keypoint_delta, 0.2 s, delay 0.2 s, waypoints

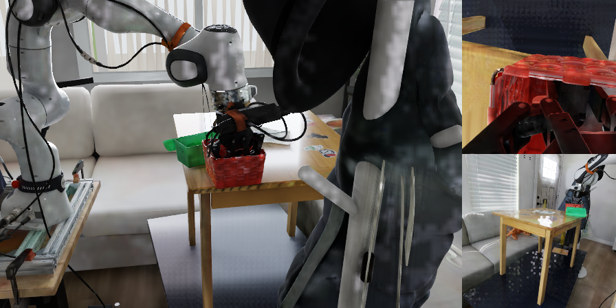R 26 446 970, 15 99 1, -93 14 -34, 34. Camera 472, 0 38 92, 100 0 0

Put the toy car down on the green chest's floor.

R492466500468505490531496514
